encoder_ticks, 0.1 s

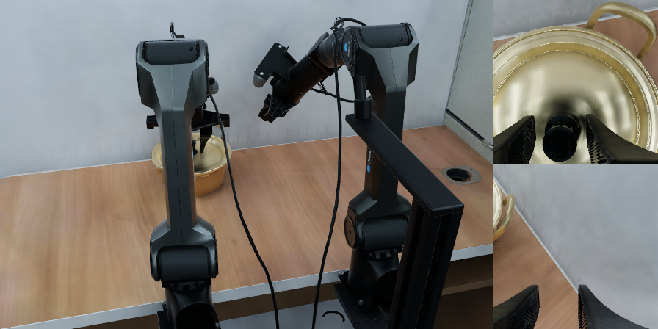R joints -9 101 -67 43 34 -89, 440 -91 128, 55 37 -75, 75 -62 24, 32. L joints -12 103 -72 2 50 -2, 391 89 87, 25 -5 -97, -16 -99 1, 42. Camera -640 216 693, 82 -20 -53, -23 -97 1
1948,3196,1290,2541,2435,1039,32,1909,3225,1225,2068,2612,2027,42

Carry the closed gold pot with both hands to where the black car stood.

1948,3198,1288,2538,2430,1041,31,1903,3199,1193,2079,2665,1971,42
